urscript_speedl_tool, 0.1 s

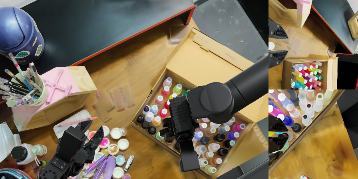R 115 1125 86, 2 99 -13, -98 0 -17, 13. L -109 985 102, 35 71 61, 86 1 -51, 29. Camera 1203, 0 98 21, 100 0 0

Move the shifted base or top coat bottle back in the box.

speedl(in_tool([-0.002, 0.004, 0.023, 0.00, 0.00, 0.00]), a=5) # right
rq_move(255) # right
speedl(in_tool([0.000, 0.000, 0.000, 0.00, 0.00, 0.00]), a=5) # left
rq_move(187) # left
